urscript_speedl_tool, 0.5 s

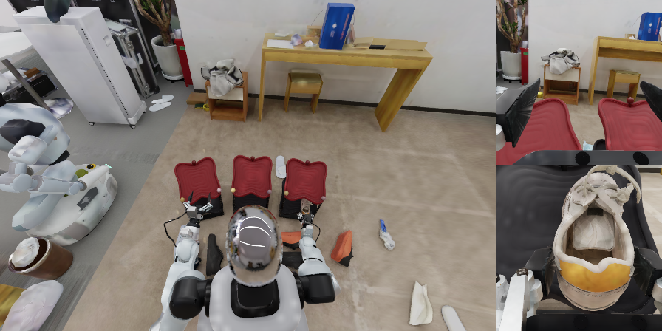R 420 1394 741, 17 20 97, 99 -1 -17, 60. L -254 960 611, 12 -19 97, 99 -7 -13, 94. Camera 1557, 0 77 64, 100 0 0

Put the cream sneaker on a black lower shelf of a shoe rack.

speedl(in_tool([-0.012, 0.001, 0.057, 0.00, 0.00, 0.00]), a=5) # right
rq_move(203) # right
speedl(in_tool([0.000, 0.000, 0.000, 0.00, 0.00, 0.00]), a=5) # left
rq_move(0) # left
